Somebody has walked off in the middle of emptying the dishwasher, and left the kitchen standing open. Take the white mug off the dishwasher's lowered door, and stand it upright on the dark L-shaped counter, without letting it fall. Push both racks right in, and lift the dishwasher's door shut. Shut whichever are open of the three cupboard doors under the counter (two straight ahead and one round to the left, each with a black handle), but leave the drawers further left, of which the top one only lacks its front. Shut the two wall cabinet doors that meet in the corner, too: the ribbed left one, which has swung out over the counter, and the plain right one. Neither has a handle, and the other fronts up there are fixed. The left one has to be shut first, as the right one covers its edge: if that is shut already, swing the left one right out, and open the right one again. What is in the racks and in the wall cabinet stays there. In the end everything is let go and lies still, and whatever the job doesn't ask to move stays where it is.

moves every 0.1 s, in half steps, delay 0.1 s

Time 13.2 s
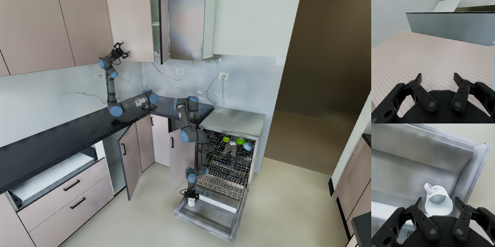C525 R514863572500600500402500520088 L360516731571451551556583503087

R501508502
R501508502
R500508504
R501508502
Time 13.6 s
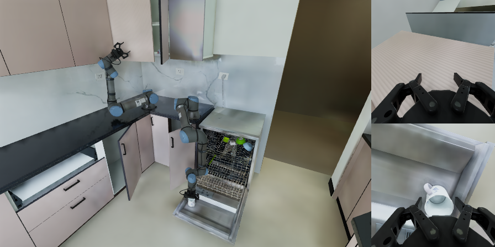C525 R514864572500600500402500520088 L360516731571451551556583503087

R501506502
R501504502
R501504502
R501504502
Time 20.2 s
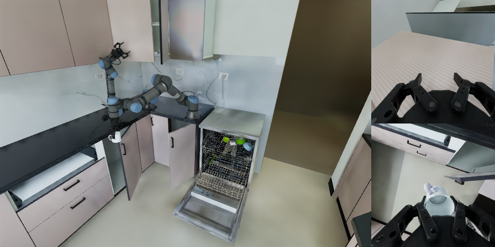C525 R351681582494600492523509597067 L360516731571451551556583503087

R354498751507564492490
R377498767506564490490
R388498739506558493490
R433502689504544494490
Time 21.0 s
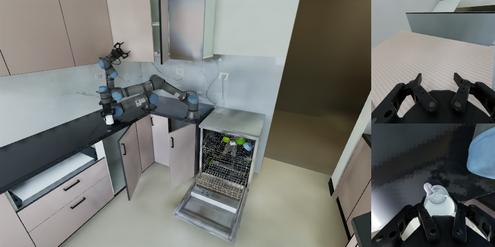C525 R314679653500600500576500565067 L360516731571451551556583503087

R502506499
R501504502
R500504500
R500504500
hold
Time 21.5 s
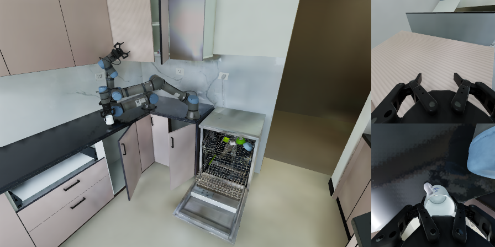C525 R315679653501600500576500565067 L360516731571451551556583503087

hold
hold
R500512500
R500520500
R500528500
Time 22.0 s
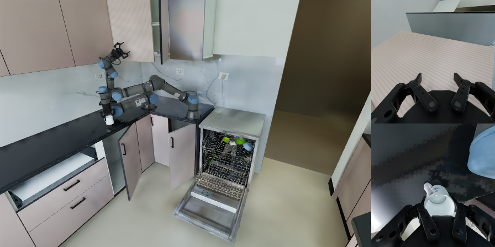C525 R314680653501600500576499565067 L360516731571451551556583503087

R500526500
R500524500
R500518500
R501514502
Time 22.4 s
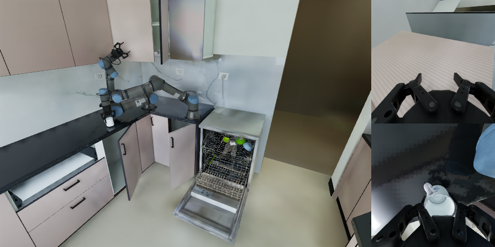C525 R314685653501600500576499565067 L360516731571451551556583503087

R503510501
R503506501
R500504500
hold
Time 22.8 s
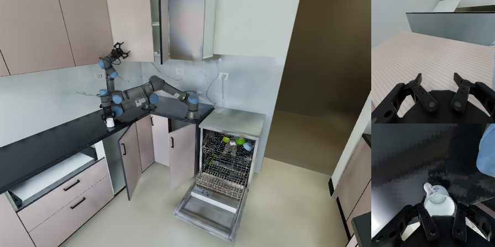C525 R315687653501600500576499565067 L360516731571451551556583503087

hold
R500498500501500502522
R500498500501500502522
R500500500500500500522
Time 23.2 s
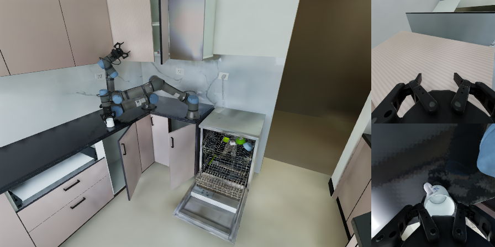C525 R315687654500600501576499565074 L360516731571451551556583503087

R499496498498500501514
hold
hold
hold
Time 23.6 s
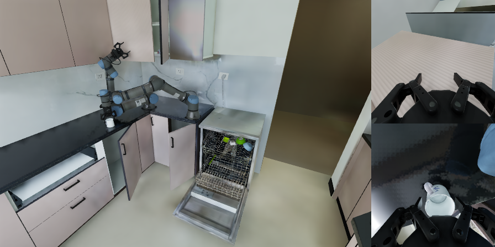C525 R315687653500600500576500565088 L360516731571451551556583503087

hold
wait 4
R500488500
R500476500
R500466500
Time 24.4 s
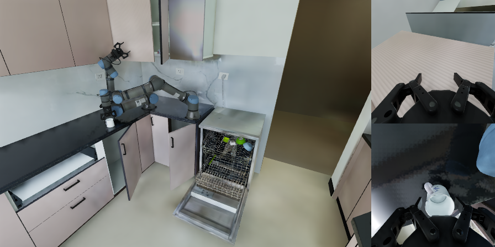C525 R315685653500600500576500565088 L360516731571451551556583503087

R500466500
R500466500
R500466500
R500466500
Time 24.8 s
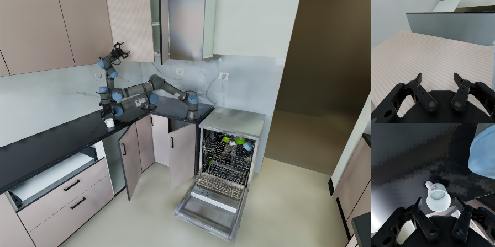C525 R315680653500600500576500565088 L360516731571451551556583503087

R500468500
R500468500
R500466500
R500468500500500500460
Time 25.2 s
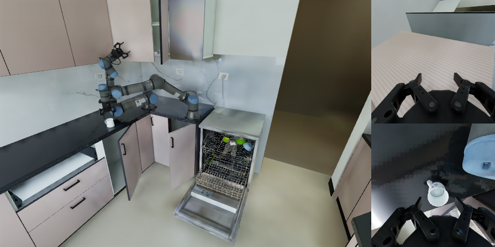C525 R315674653500600500576500565088 L360516731571451551556583503087

R500470500500500500460
R500484500500500500460
R500492500500500500460
R500500500500500500460
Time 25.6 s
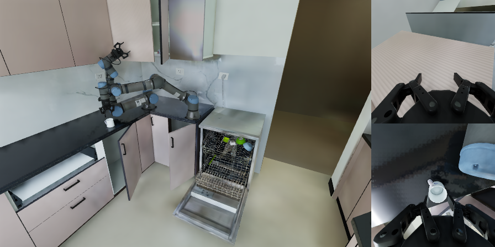C525 R315669653500600500576500565051 L360516731571451551556583503087

R500500500500500500460
R500500500500500500470
R500500500500500500484
R500500500500500500495
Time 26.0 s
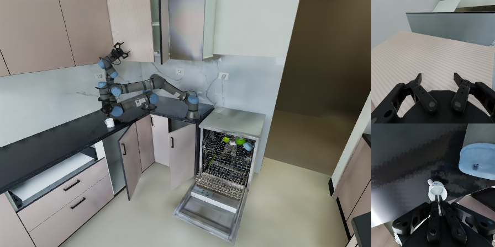C525 R315669653500600500576500565003 L360516731571451551556583503087

hold
hold
R509500487504498498500
R538500449511490499500
R580500398518480500500
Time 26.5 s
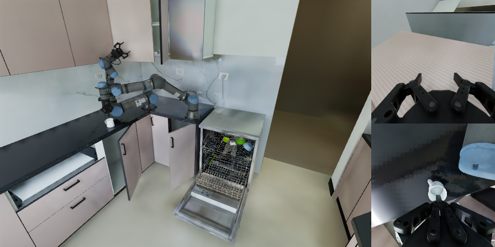C525 R315669652500600501575499566001 L360516731571451551556583503087

R624502355528470502500
R659500336534464506500
R685496334538456511500
R702492348538454515500
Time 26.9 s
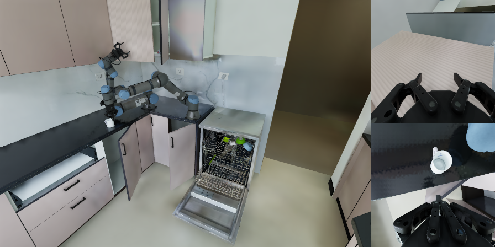C525 R338669627496598518561488578001 L360516731571451551556583503087

R702488371537452518500
R692488395534456519500
R666488421528458518500
R629490445520468515500
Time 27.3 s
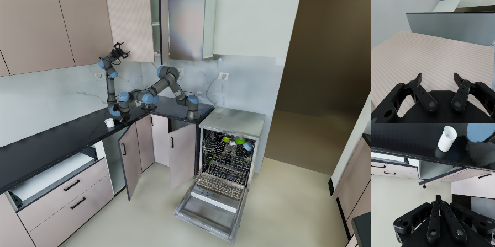C525 R373667605478591536539474588001 L360516731571451551556583503087

R583492469513478509500
R536498487505492506500
R510500498
hold
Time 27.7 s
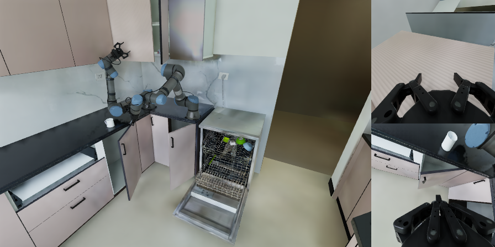C525 R387665599467586539530470591001 L360516731571451551556583503087

hold
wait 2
R490522511504502503500
R461574548511506510500
R424644601524512522500
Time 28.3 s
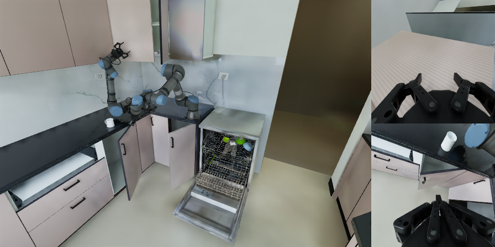C525 R385669601466584541532469590001 L360516731571451551556583503087

R401700660534516530500
R405718700540516537500
R443642640526510523500
R461628647526508523500
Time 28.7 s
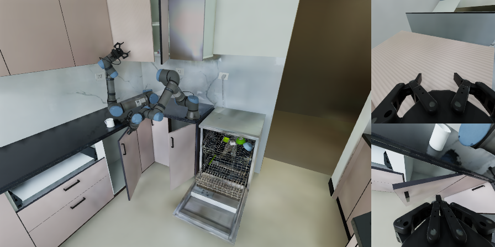C525 R369703632456566561546459578001 L360516731571451551556583503087

R472618655526506523500
R476636691531506527500
R490582627519504517500
R498538561510502506500
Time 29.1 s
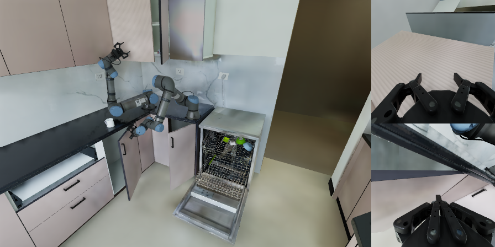C525 R365720655450551570554455571001 L360516731571451551556583503087

R501512517
R501504502
R501504502
R501504502
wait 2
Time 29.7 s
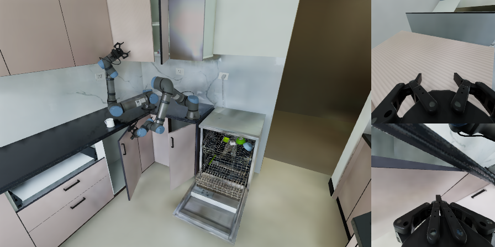C525 R365723660450548572555454569001 L360516731571451551556583503087

R487504502499500503500
R477506502498498505500
R466508503496498506500
R469506504496498506500
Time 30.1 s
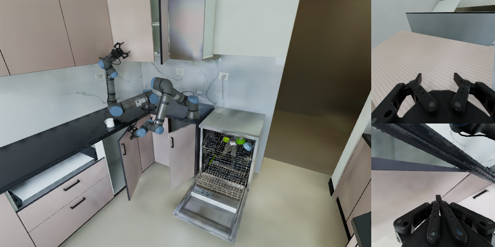C525 R363724660448548571556455570001 L360516731571451551556583503087

R466506503496500506500
R469506504498498505500
R466506503498498505500
R467506505498498505500
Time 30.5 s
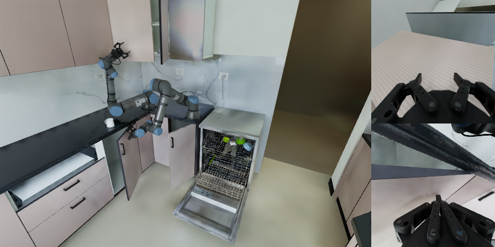C525 R357725660446547570556459572001 L360516731571451551556583503087

R466506503498500505500
R467506505498500505500
R467504505498500505500
R469504504496498506500
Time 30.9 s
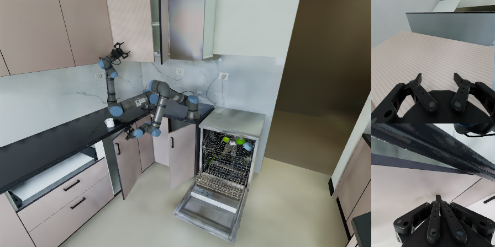C525 R351726661444546569557461572001 L360516731571451551556583503087

R479504503
R481504502
R481504502499500503500
R477502502
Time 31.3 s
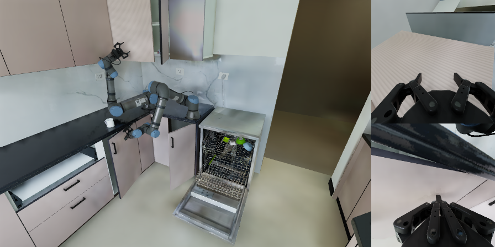C525 R347727661443546568558464573001 L360516731571451551556583503087

R479502503498500505500
R482502504
R484504503
R486502502499500503500
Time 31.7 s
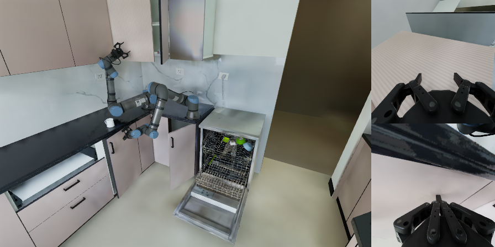C525 R343727662441545567558466574001 L360516731571451551556583503087

R486502502
R486502502
R487502502
R487502502499500503500
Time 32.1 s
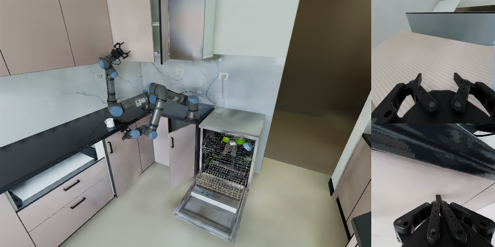C525 R341728662441545567559467574001 L360516731571451551556583503087

R490500502
R490500502
R493500503
R494502501
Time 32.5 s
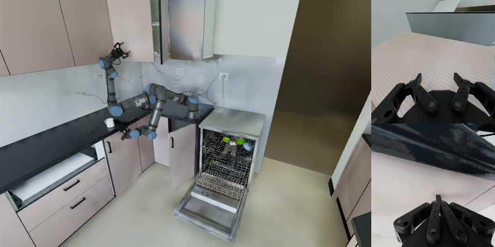C525 R339728662440544567559468574001 L360516731571451551556583503087

R495502503
R494500501499500503500
R495500503
R494500501
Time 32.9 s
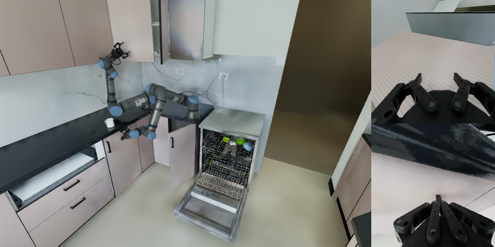C525 R338728662440544567559468574001 L360516731571451551556583503087

R494502501
R492500502
R495500503
R495500503
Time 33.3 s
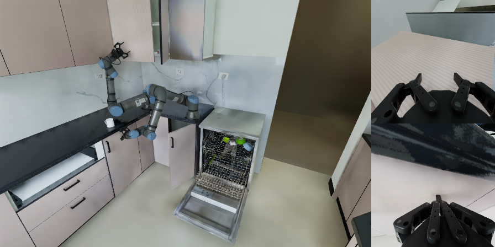C525 R337728662440544567559469574001 L360516731571451551556583503087

R495502503498500501500
R492502502
R494500501
hold
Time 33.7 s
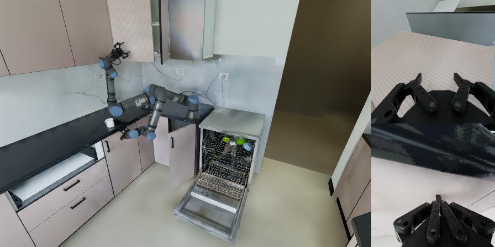C525 R336728663440544566559470575001 L360516731571451551556583503087

hold
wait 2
R510510489501496497500
R537532456502490490500
R580564408502480477500
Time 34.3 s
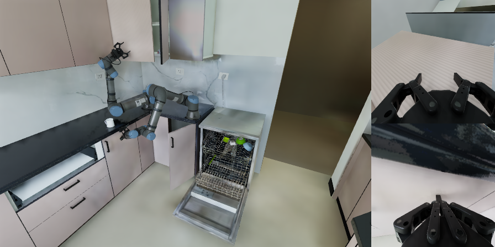C525 R337729661439545566558469575001 L360516731571451551556583503087

R633598366505470464500
R685622343510462451500
R734636340515456444500
R665590399512470461500
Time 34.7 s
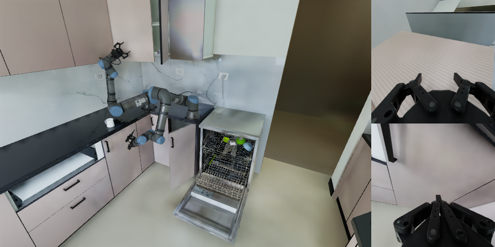C525 R367750634440559555529452583001 L360516731571451551556583503087

R690590416516468459500
R735596430524462453500
R712584439520466459500
R719574471525468459500
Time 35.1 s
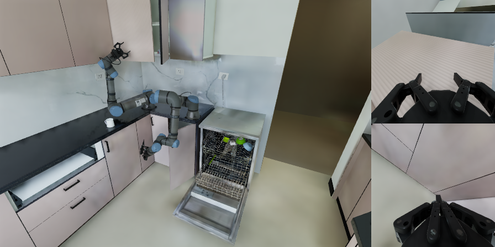C525 R406767620446568550495439579001 L360516731571451551556583503087

R747570502531466454500
R720560506529468459500
R706542537531470463500
R710530568538470464500
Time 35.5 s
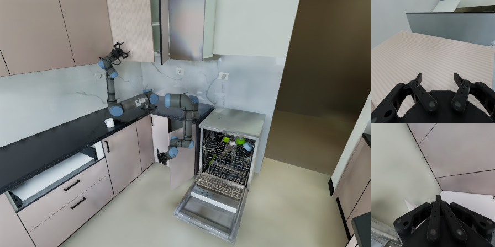C525 R439776620453571552470432567001 L360516731571451551556583503087

R768528612552460455500
R724506630552466464500
R678488637548470470500
R639476629545476478500
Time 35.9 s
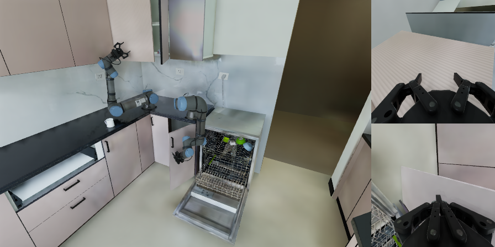C525 R484779642458564564439427532001 L360516731571451551556583503087

R598472613537482485500
R566476588527488492500
R536482556515492495500
R517492525508496498500
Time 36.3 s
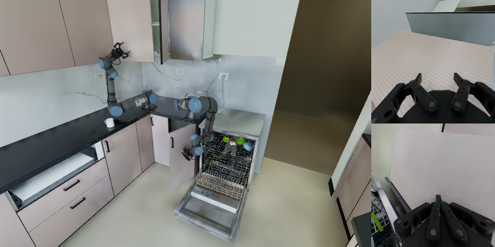C525 R497775657456555571432428514001 L360516731571451551556583503087

R503496507
hold
hold
hold
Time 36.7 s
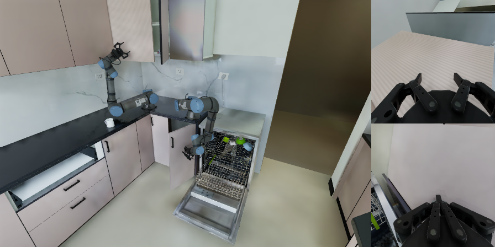C525 R498774659455553572432428511001 L360516731571451551556583503087

R494500510501502497500 L499500512499494498460
R489500519503506496500 L498502523496490497460
R484502527505508496500 L497502535496486495460
R484502527505508497500 L494502534494488496460
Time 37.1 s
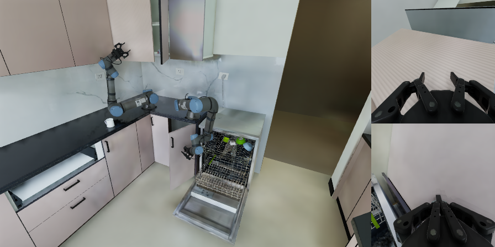C525 R497774661458553573431429512001 L360516733568451554557582504065

R484502527505508497500 L496502533496488495460
R483500526505508496500 L496502533496488497460
R484500527505506496500 L499504536496488497466
R482500528505506496500 L497502535495488498480
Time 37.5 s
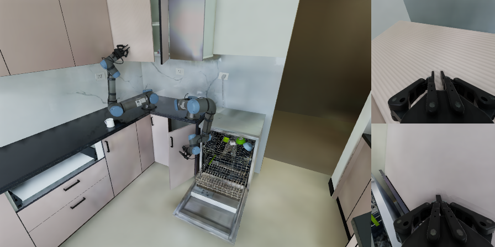C525 R495774666463552577430430513001 L359516739563450560558581506014

R484500527505506497500 L498502534495488498492
R484500527505506497500 L499502536495488498500
R485500529504506498500 L501504535495488498500
R485500529504506498500 L499504536495488498500
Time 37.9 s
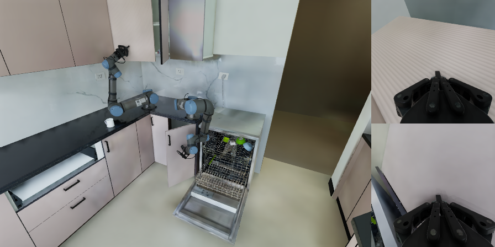C525 R492774670466550579429431514001 L358517745557451566559580508000

R485500529504506498500 L498502534495488498500
R484500527505506496500 L498502534496488497500
R485500529505506496500 L498502534496488497500
R487500528505506496500 L498504537495486498500
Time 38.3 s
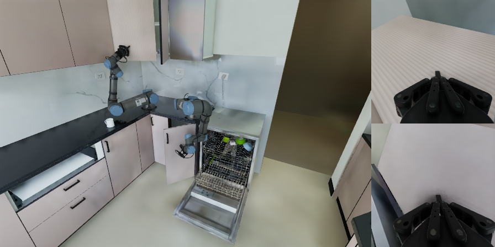C525 R489774675470549582428432515001 L358517751551452572560580510000

R488500530505506497500 L497504535495488498500
R488500530505506497500 L497504535494488496500
R489500532505506497500 L498504534494488496500
R490498531505506496500 L497504535495486498500
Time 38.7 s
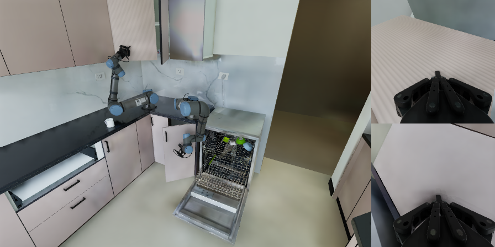C525 R487774680474547584427433516001 L357518757544454577560579512000

R492500530503506496500 L497504535495486498500
R492500530503506496500 L494504534495486498500
R493500532505506497500 L494504534494488496500
R493498532505506497500 L494504534495488498500
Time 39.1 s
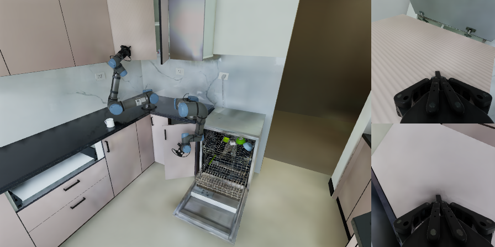C525 R485775686479546586426435517001 L356518764536456583561578515000

R495498531505506497500 L494504534495488498500
R497500530503506496500 L492504535495486498500
R497500530505506496500 L490504534494486496500
R498498532505506496500 L489506532494486496500
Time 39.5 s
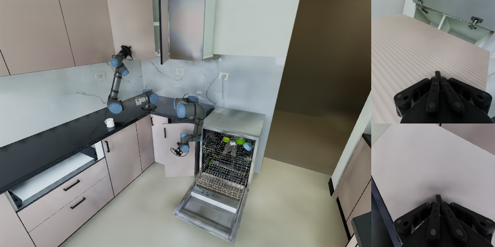C525 R485774690483544588426435518001 L354519769529458586561578517000

R498498532505506496500 L488506530494488496500
R500500533505508496500 L488506530495488498500
R500500533505508496500 L486504531495486498500
R502500532505508496500 L484504532495486498500
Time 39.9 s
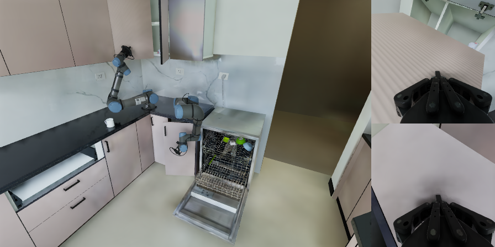C525 R485774697488542590425437519001 L351520775520461590561577520000

R501498530503506496500 L483506530494486496500
R502498532504506498500 L483506530492488497500
R502498532505506497500 L482506528492488497500
R503500530505506496500 L483504526495488498500
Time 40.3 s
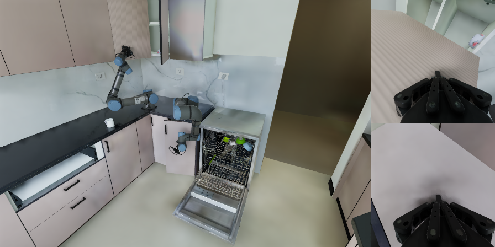C525 R485774701492541591424438521001 L349521780513464593561576521000

R503498521503504496500 L486502518497492499500
R503500516501504497500 L490502516497492499500
R502498519504504498500 L487504515495494498500
R501500521504506498500 L485504516495490498500
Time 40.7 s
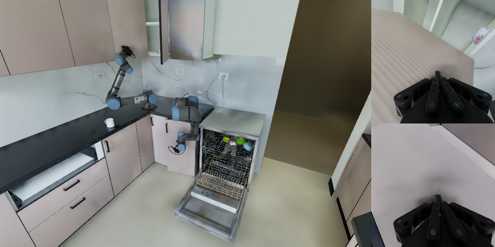C525 R485774705496539592424439522001 L346522784506467594560576523000

R501498515 L492502511497496499500
R502500513 L494500510497494499500
R503500512501502497500 L492502511
R503500516 L490502511497494499500
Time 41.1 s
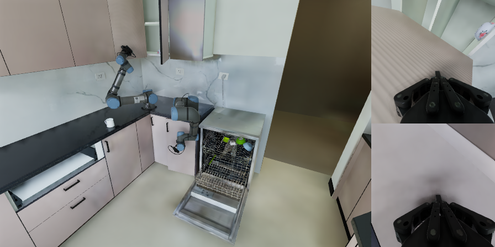C525 R486774708498538593424439523001 L344522786502469595560576523000

R502498514 L489502510497494499500
R501498511502502499500 L493502508497494499500
R502498510 L493502508
R502500510 L494502505497498499500
